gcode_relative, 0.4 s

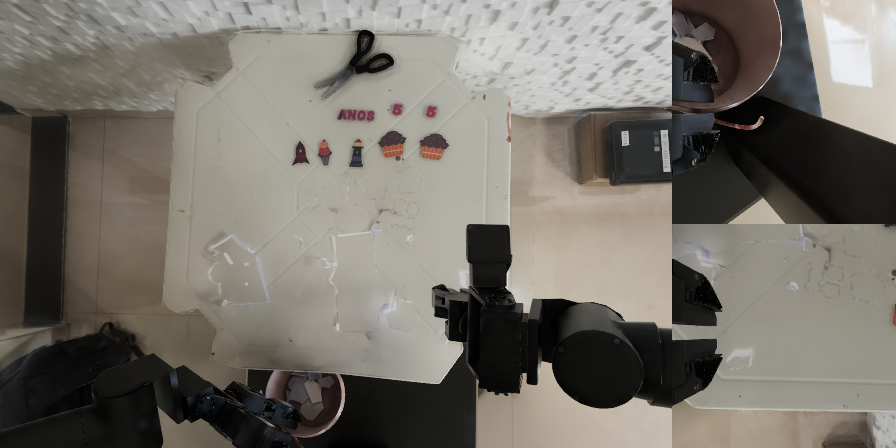R 268 -153 94, 17 0 -99, 2 -100 0, 12. L 3 127 -34, -44 -52 -73, -88 43 22, 10. Camera 315 -4 895, 7 6 -100, 2 -100 -5

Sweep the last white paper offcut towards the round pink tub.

T1 G91 G1 X3.0 Y-5.4 Z1.1 A0.0 B-0.6 C-0.5 S11.7
T2 G91 G1 X0.0 Y0.0 Z0.0 A0.0 B0.0 C0.0 S0.0
